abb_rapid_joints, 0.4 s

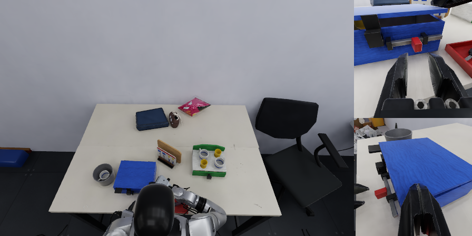R joints -33 -34 50 -28 39 25 -2, 229 70 94, 42 86 -27, 90 -44 0, 0. L joints 39 41 -26 -16 -9 -41 16, 145 139 47, 95 -28 -13, -29 -96 0, 25. Camera -116 -47 1008, 66 -2 -75, -1 -100 1
T_ROB_R: MoveAbsJ [-33.2,-33.6,50.1,-28.1,39.1,25.5,-1.7], vmax, fine, tool0;
T_ROB_R: g_MoveTo 0.0;
T_ROB_L: MoveAbsJ [38.9,41.2,-26.2,-15.6,-9.0,-41.2,16.4], vmax, fine, tool0;
T_ROB_L: g_MoveTo 25.4;

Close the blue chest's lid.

T_ROB_R: MoveAbsJ [-31.0,-32.6,53.5,-24.2,34.8,20.1,0.3], vmax, fine, tool0;
T_ROB_L: g_MoveTo 23.8;
